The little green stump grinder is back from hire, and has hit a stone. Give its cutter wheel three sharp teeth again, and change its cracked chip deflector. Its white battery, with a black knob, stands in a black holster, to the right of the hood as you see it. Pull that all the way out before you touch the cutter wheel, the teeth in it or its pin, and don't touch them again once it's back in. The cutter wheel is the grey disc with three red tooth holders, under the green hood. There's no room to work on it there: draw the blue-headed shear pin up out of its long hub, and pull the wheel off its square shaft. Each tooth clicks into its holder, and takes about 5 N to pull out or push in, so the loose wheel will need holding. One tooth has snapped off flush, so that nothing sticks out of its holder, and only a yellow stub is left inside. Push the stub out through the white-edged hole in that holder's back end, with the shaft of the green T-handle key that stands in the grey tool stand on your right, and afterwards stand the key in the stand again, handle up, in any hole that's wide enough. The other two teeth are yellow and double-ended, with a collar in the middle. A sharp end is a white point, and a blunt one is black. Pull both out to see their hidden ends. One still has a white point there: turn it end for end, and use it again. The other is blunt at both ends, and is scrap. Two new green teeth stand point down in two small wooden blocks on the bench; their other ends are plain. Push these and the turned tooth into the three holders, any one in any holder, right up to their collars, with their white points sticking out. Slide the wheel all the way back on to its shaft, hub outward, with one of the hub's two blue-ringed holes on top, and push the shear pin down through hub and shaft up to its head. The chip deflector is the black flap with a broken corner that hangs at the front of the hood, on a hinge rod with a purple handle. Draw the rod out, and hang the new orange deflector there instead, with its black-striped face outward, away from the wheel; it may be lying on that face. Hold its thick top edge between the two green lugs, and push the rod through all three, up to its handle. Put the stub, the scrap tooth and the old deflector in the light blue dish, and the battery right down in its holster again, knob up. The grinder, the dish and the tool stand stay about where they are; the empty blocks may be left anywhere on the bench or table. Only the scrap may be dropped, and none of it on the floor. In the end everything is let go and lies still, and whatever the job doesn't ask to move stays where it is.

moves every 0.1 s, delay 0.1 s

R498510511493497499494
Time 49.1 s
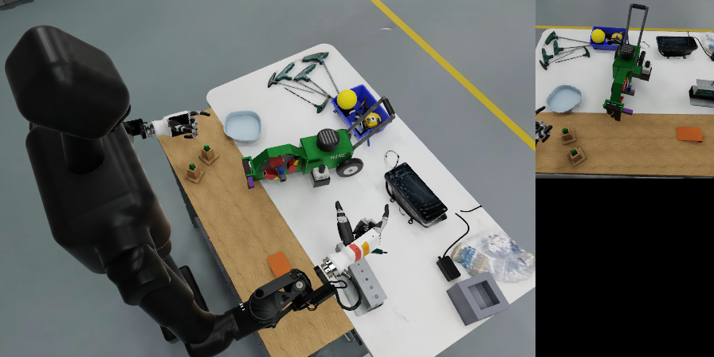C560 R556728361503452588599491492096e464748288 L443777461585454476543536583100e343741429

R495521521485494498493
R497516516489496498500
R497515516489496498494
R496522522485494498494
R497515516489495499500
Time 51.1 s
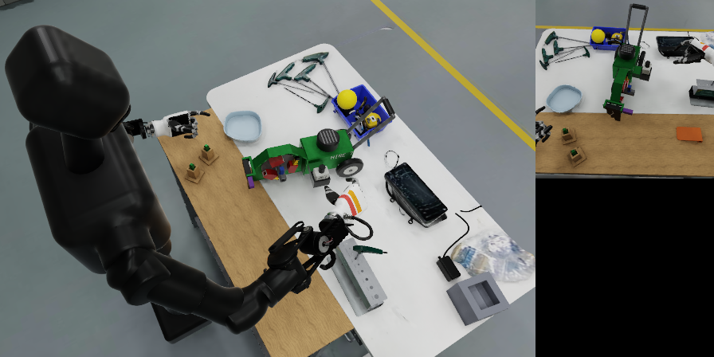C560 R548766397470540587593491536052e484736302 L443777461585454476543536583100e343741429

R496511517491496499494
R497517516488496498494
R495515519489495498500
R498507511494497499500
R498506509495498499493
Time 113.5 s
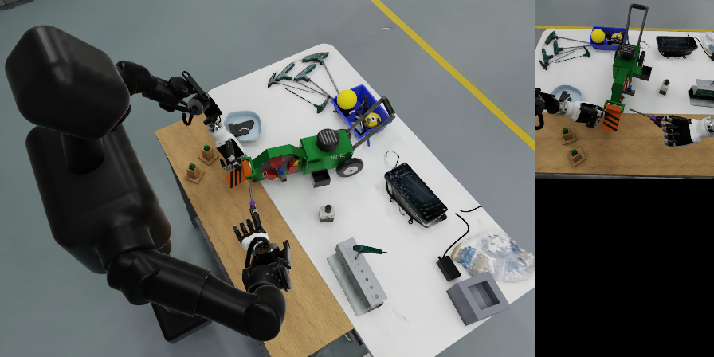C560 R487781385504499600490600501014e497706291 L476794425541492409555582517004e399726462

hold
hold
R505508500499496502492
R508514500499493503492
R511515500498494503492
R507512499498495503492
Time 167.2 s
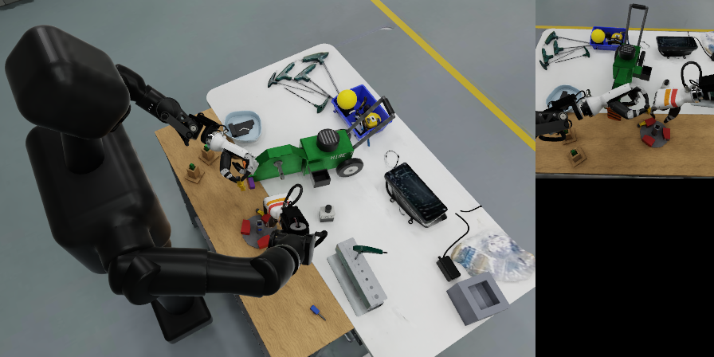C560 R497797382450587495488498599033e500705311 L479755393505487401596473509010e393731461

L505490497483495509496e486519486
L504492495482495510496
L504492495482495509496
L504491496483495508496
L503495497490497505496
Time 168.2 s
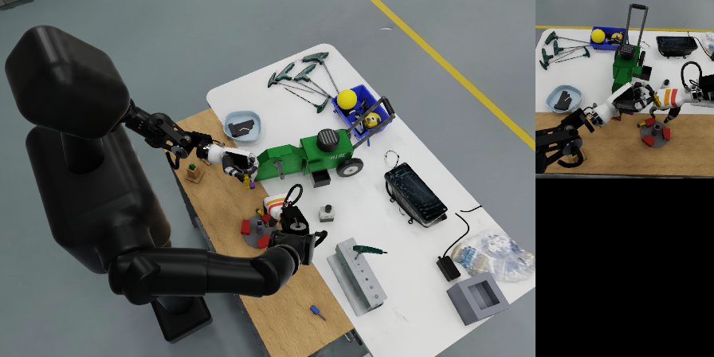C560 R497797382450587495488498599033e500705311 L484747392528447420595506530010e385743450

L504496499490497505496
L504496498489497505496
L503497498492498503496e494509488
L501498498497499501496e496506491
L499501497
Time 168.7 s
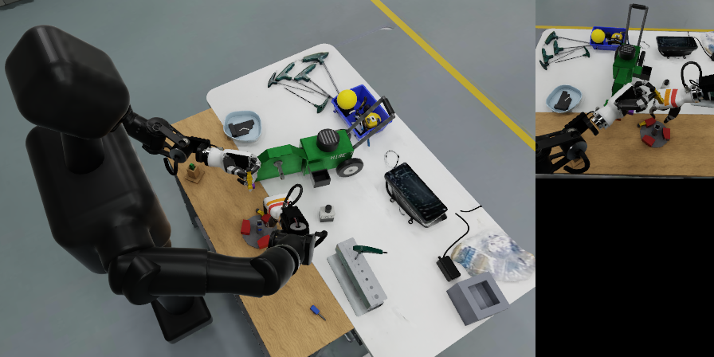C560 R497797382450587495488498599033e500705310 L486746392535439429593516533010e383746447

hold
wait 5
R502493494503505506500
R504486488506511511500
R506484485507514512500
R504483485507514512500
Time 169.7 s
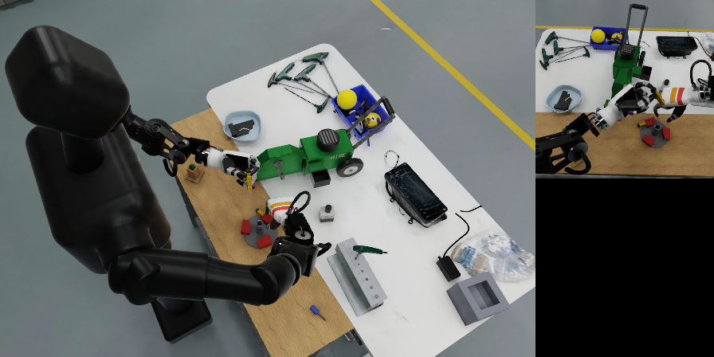C560 R498793379442581505498493600033e499705305 L486746392536439430593517532010e383746446

R503483487508514512496
R503483488508514512500
R501484489508514512500
R501483491507514512500
R499483492507514512500
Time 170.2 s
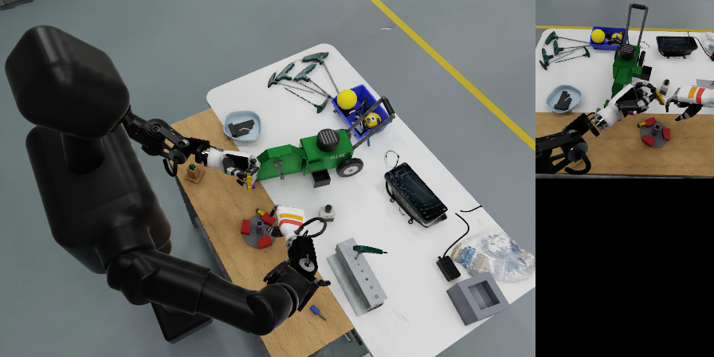C560 R500784374431565532526482595033e497705291 L486746392536439430593517532010e383746446

R499483493508514512500e488506473
R498484494508513512500e487507474
R498485494507514512500
R496484496507514512500
R496483498507514512500
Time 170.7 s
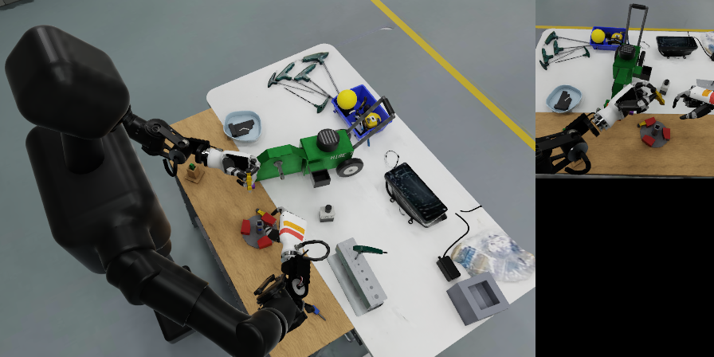C560 R499775372430543557553478582033e492707280 L485746392536439430593517532010e383746446

R495483500507514512495
R495483500508513512495e487507482
R494484502508513512500e486509483
R494485502507514513500
R491484504507514512500
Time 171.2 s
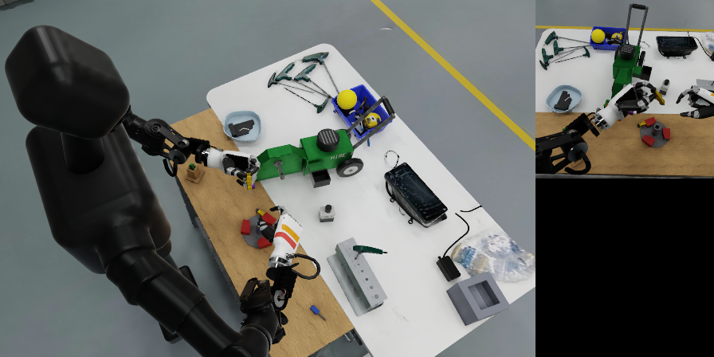C560 R497766372440519577576483563031e486709272 L486746392536439430593517532010e383746446

R491483505508514512500
R490483508508513513500e486514490
R489483509507513512500e485518491
R488483510508514512500
R487483512508514513500
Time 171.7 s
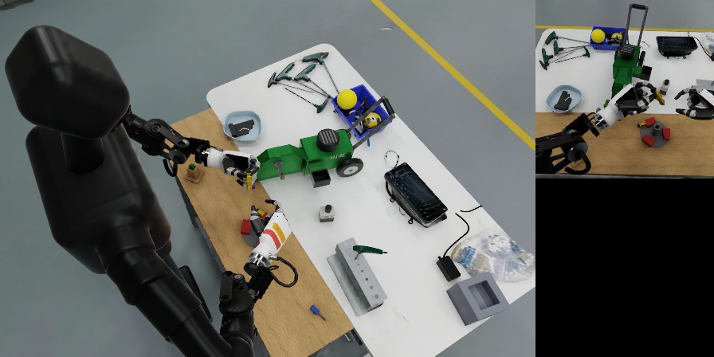C560 R493757376460497591591493540031e480714267 L486746392536439430593517532010e383746446

R487483513508513513500
R487482513509513513500
R493491506505509509500
R498498500502504505500e483514498
Re494504499
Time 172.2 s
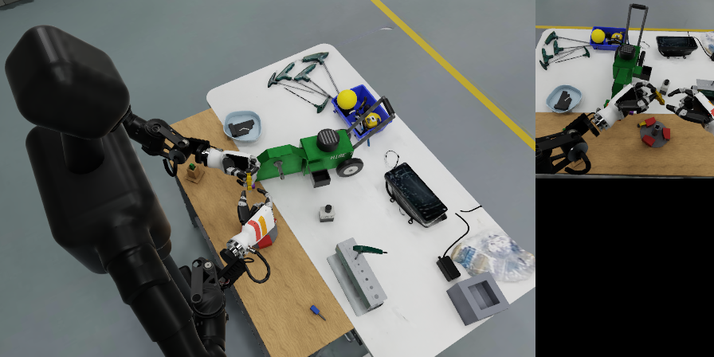C560 R488750382479481596597507523031e467730266 L485746392536439430593517532010e383746446

hold
hold
hold
R499501506
R498502510
R497503511
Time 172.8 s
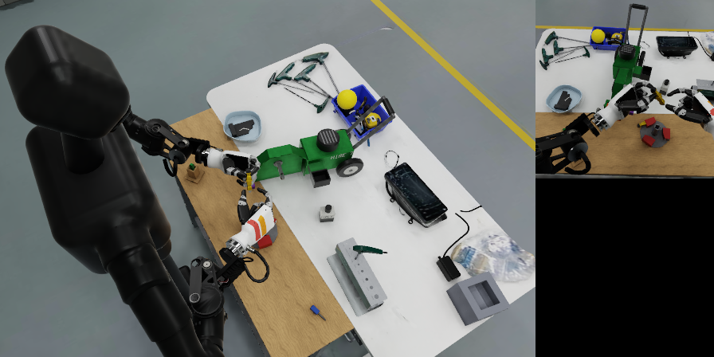C560 R487750383480481596597508522031e465732267 L485746392536439430593517532010e383746446

R499502506e486514504
R499502505499501500500e484514503
R500504505
R498502507
R499502507e488512506
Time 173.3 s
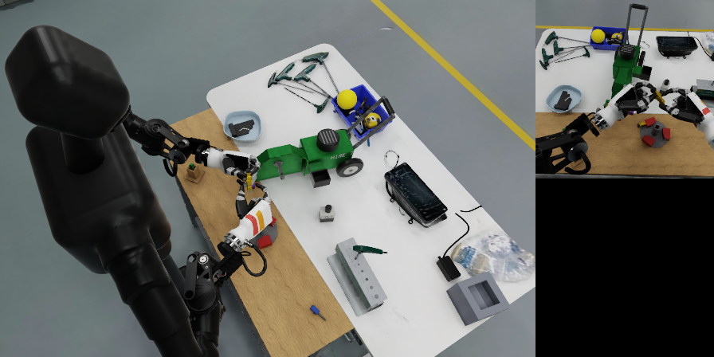C560 R486751386480482596597508521031e462737269 L486746392536439430593517532010e383746446

R499502506e483514506
R501503502
R501502500
R501501500499500499473
R501501500499500499473
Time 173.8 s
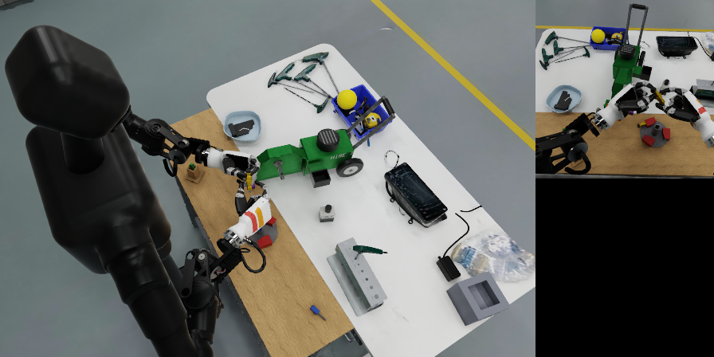C560 R486751388480482596597507521021e458741271 L486746392536439430593517533010e383746446

R501501500500501500495
R501501500500501500495
R501500500500500500495
hold
hold
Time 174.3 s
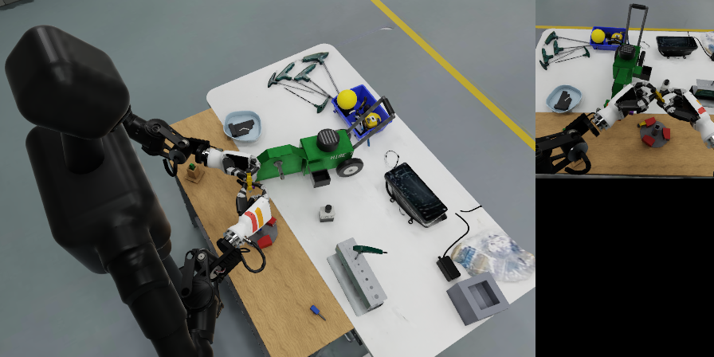C560 R486751388480482596597507521011e458741271 L486746392536439430593517533010e383746446

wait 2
L500500500500500500524
L500500500500500500524
L500500500500500500514
L500500500500500500505
hold
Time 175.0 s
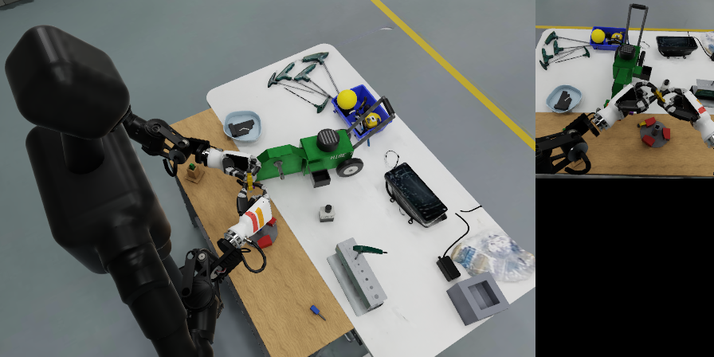C560 R486751388480482596597507521011e458741271 L486746392536439430593517532022e382746446

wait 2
L496507509
L491515518
R513495499502497497495e494502499 L490519522
R527489498504494495495e501499499 L492517521
R530491496503496496495 L494513516e491502496
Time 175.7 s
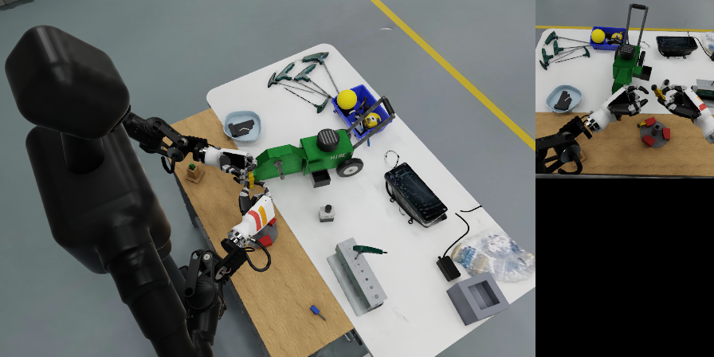C560 R489749389476480595597504525011e458740271 L482751397535438429593517532023e381746447

R530490497503496495495 L501506504506501498505e499503496
R532488498504494494495 L506502490511503497505
R530489497503495494495 L509497490510504496500
R530489497503495494495 L509497491511504496500
R533488498504494494495 L509498489513505495500
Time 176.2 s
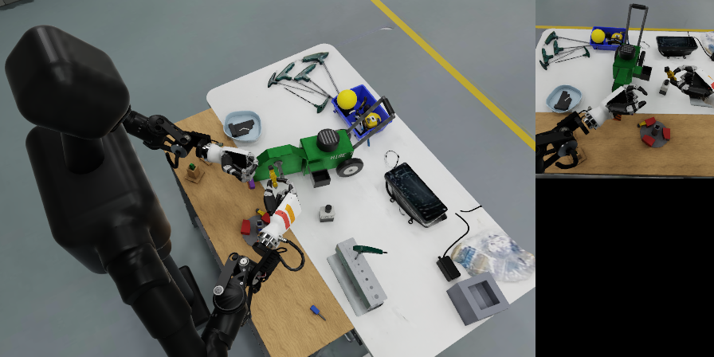C560 R503744387465476591594494535011e465738272 L483753397530447420595509530024e382745447

R531489498503495495495 L508497491511504496500
R516494499501498497495 L510498492512504495505e513499500
R505498500 L510501489515505494505e516498500
L511501489516506494500
L511502489517507494500
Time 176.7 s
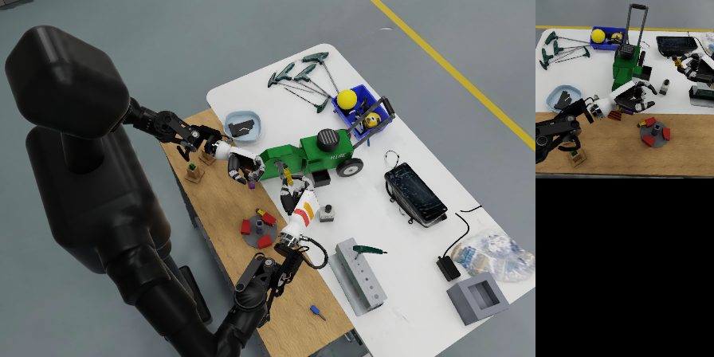C560 R512740387458475588591488540011e470736275 L487754391518467407598494521026e389743449

L511502491517506494505
L511503491517506493505
L510504492517506493500
L510505493516506494500
L509507493516506494500
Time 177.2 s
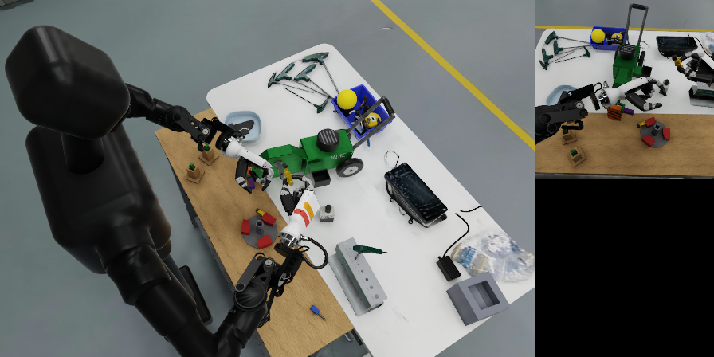C560 R512741387458476588591488540011e470736275 L491758386505495400598480505028e399739452

L509508494517506493500
L509508495517506493506
L508509496516506494506
L508510496516506494500
L507511497517506493500
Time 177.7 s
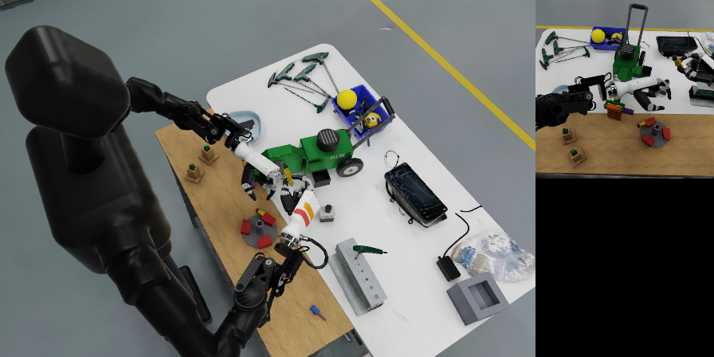C560 R512741387459476588591488540011e470736275 L494764383494526403595471487030e408733452

L507513497517506493500
L507514498517506494500
L506515499516506494500
L506515500516507493500
L504517500516507494505
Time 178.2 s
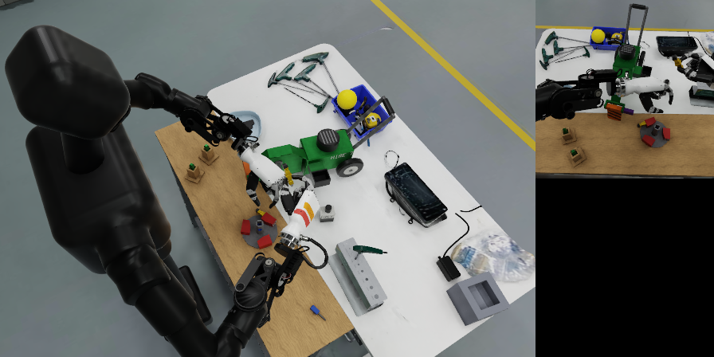C560 R512741387459476588591488540011e470736275 L496774383487557419588469464031e415728451

L504517500516506493505
L504519501517506493505
L504520502517506494500
L504521502516506494500
L503522503516506494500
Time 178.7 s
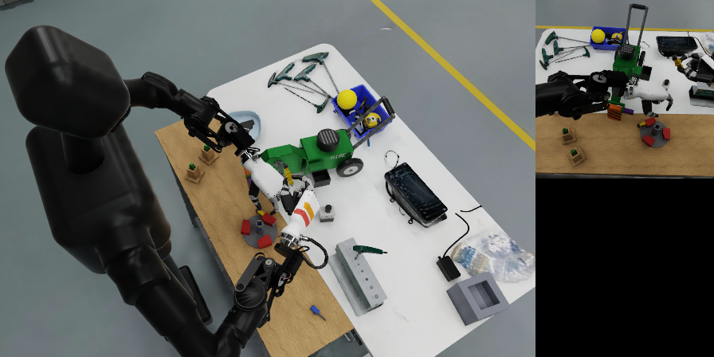C560 R512741387459476588591488540011e470736275 L497785384486579440580473447033e420726449

L501522504515506494500
L501519503512505495500
L501516503510504496500
L501513502508503497500
L501510502506502497500
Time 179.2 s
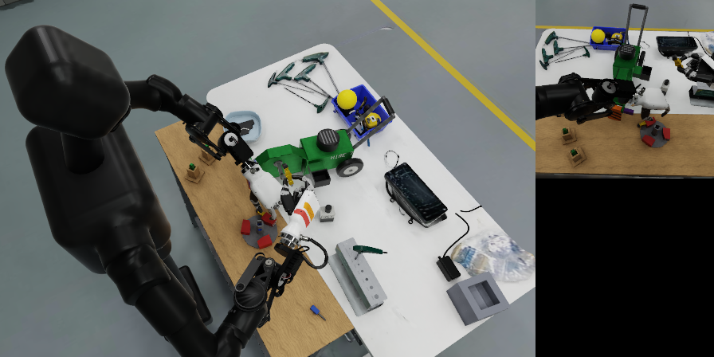C560 R512741387459476588591488540011e470736275 L497796386489591461573481434033e423725446

L501508502505502498500
L501507501504502498500
L501505501503501498500
L500504501503501499500
L500505501503501499500
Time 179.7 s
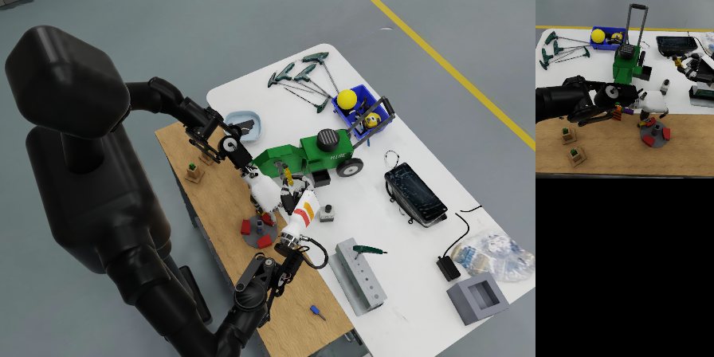C560 R512741387459476588591488540011e470736275 L497800387491595469570484431033e424725444

L500505501503501499500
L501504501
L501502500
hold
hold
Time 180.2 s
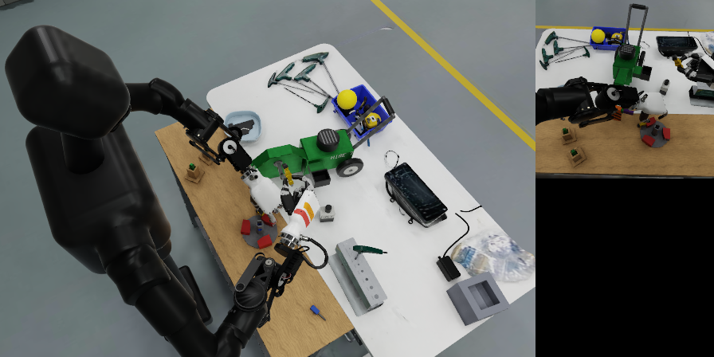C560 R512741387459476588591488540011e470736275 L497802388492596472570486430033e425726444

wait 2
L496502496501501500500
L493504492
L495503493
L496503495
L495503495500501500500
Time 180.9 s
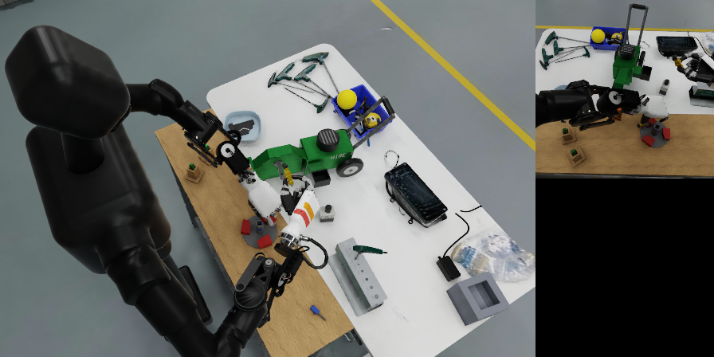C560 R512741387459476588591488540011e470736275 L495803386492596473569486429033e425726443

L494503494
L497502496
L498501496
L497502496
L496502495
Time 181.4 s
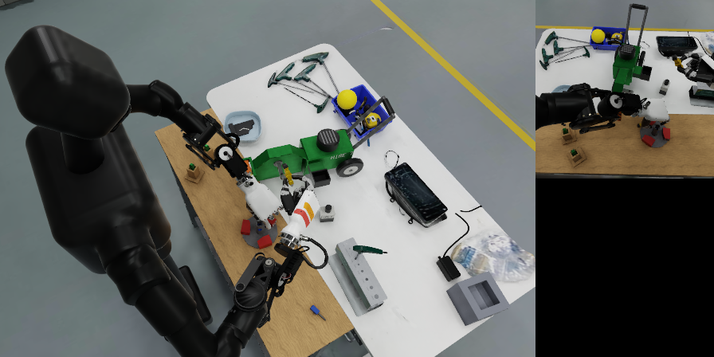C560 R512741387459476588591488540011e470736275 L493804383491596473568486428033e424727443

L496503495
L497502496
L498501498
Le503496500
L500500500500501500463e503496500
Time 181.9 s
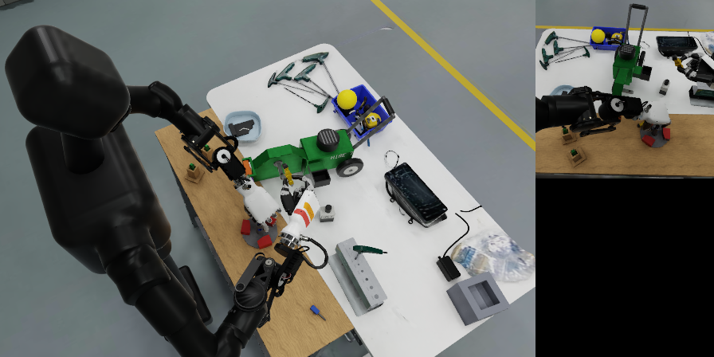C560 R512741387459476588591488540011e470736275 L492806382491596473568486428033e424728443

L503497500500501499463
L501499500500500499482
L500500500499500500482
L499500500499500500482
hold
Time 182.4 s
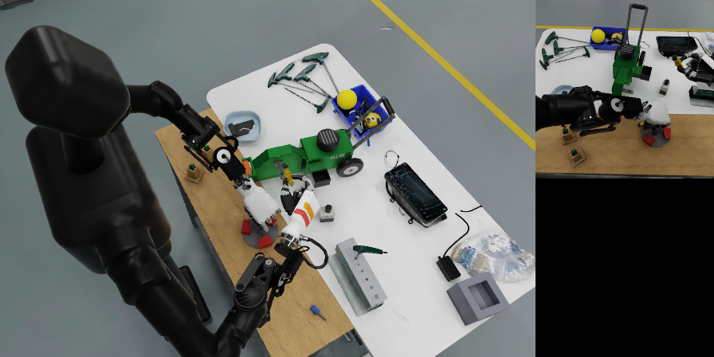C560 R512741387459476588591488540011e470736275 L492805382491596473568486428024e424727443

hold
hold
hold
R499511490496501499495 L501499500500494500490
R498522479492502498495 L501497500500489500490
R498526475491502498495 L499497499500488500490
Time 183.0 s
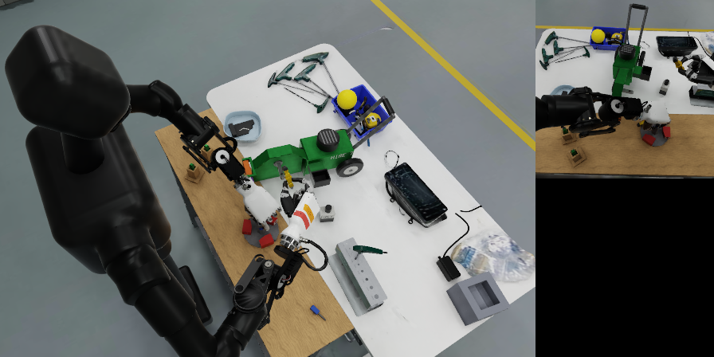C560 R512743384459479589591488539011e470735273 L493805382493596473572485432024e424728443

R496527476490502498495 L499498500500488500490
R495528477489502498495 L498500499499488500490
R495528478489502498495 L498500499499488500490
R493529479489502498495 L498502499500488501490
R491531480489502498495 L499503499500487500490
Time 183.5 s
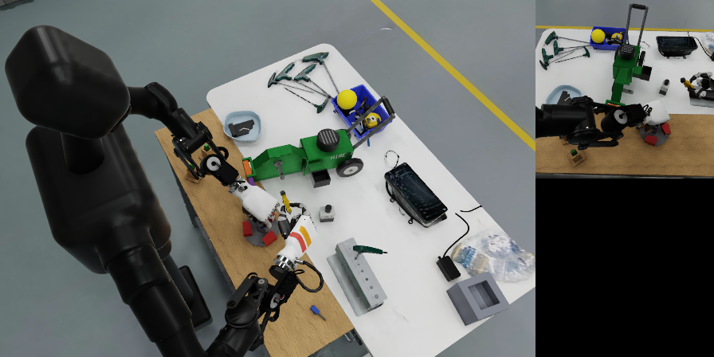C560 R511758372463500593592491537011e465729264 L493804383501596472586486452024e420731443

R491530481489502499495 L499503497499488500490
R490531482489502499495 L497502495499494501490
R488531484488502498495 L498500496
R487531485489502498495 L500499497
R486530487489502498495
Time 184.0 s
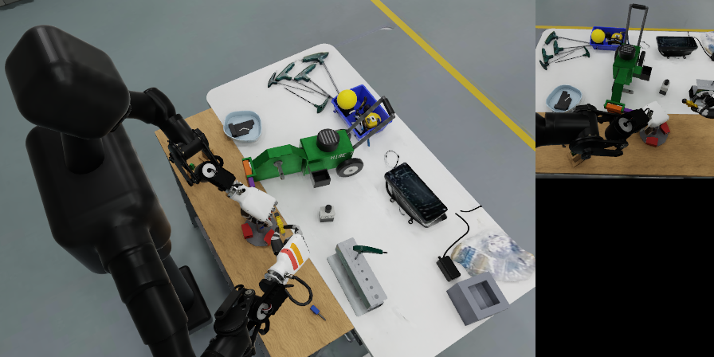C560 R507772364466518592593494535011e462727261 L492805383503596473591486461024e419734441

R485533488488502498495
R485530491489502498495
R484530493489502499495
R481531495489502499495
R481529496490502498495
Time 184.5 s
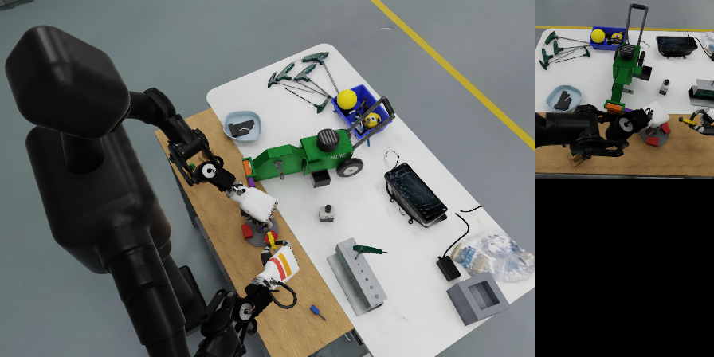C560 R500790358472542587595497532011e459729261 L492805382503596472591486461024e419734441

R480529499490502498495
R479530501489502499495e486518508
R478528503490502499495e484520510
R480526504492502499495
R482525504493502499495
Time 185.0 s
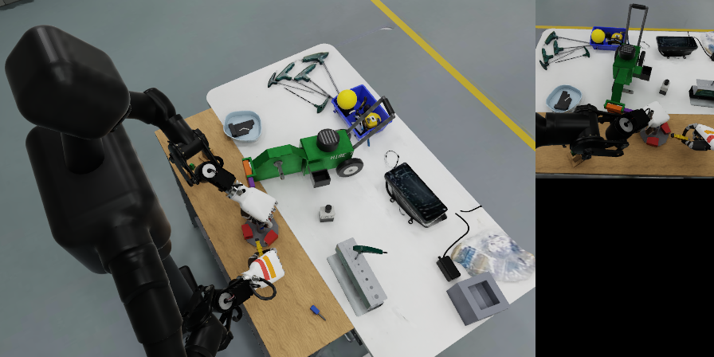C560 R492803358477557579596498529011e455735264 L492805382503596472591486461024e419734441

R485521503493502500495
R487517503495501500495
R491511503497500500495e486510506
R495509502e486509505
R497510501
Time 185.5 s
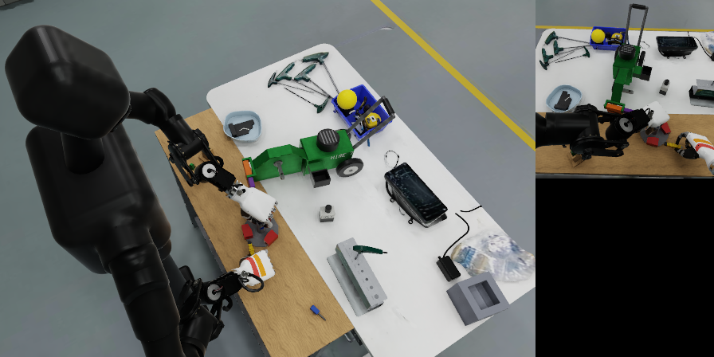C560 R487812359480565573596499528011e450741268 L492805382503596472591486461024e419734441

R497510501
R498507501
R498506502
R499505502e492505504
R498503504e491505504
